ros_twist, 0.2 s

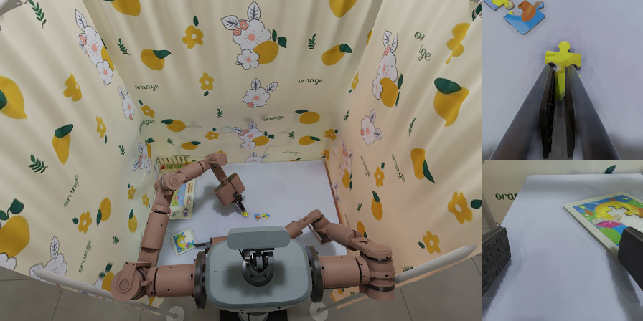R 178 265 20, 6 95 -32, 100 -7 0, 82. L 398 36 25, -46 -42 -78, -67 74 0, 6. Camera -164 35 1288, 57 -1 -82, -5 -100 -3

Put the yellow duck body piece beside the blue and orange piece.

right_twist: {linear: {x: 0.000, y: 0.000, z: 0.000}, angular: {x: 0.00, y: 0.00, z: 0.00}}
right_gripper: {position: 0.082}
left_twist: {linear: {x: 0.006, y: 0.005, z: -0.004}, angular: {x: -0.01, y: 0.02, z: 0.02}}
left_gripper: {position: 0.019}
